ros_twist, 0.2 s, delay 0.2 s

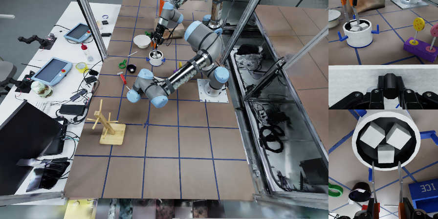R 533 59 194, 35 46 -82, -80 61 0, 43. L 525 439 194, -30 -81 -50, -94 34 0, 21. Camera 467 1124 1014, -4 -47 -88, -100 -2 5

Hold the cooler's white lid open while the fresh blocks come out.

right_twist: {linear: {x: 0.000, y: 0.000, z: 0.000}, angular: {x: 0.00, y: 0.00, z: 0.00}}
right_gripper: {position: 0.042}
left_twist: {linear: {x: 0.000, y: 0.000, z: 0.000}, angular: {x: 0.00, y: 0.00, z: 0.00}}
left_gripper: {position: 0.000}
